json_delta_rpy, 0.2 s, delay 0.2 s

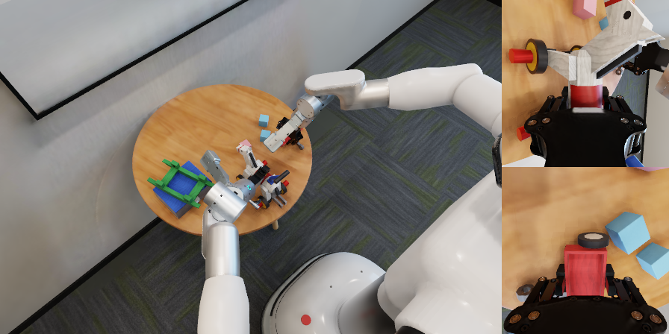R 551 -143 34, 32 3 -95, 95 8 32, 39. L 468 34 79, 28 -67 -68, 3 -71 71, 40. Camera 134 358 932, 38 -33 -86, -64 -77 0

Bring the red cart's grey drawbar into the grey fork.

{"right": {"position": {"x": -2.4, "y": 0.2, "z": 17.9}, "rotation": {"roll": -0.1, "pitch": 0.0, "yaw": 0.5}, "grip": 0.00}, "left": {"position": {"x": 3.9, "y": 0.6, "z": 15.6}, "rotation": {"roll": 0.0, "pitch": 0.0, "yaw": 1.3}, "grip": 0.00}}
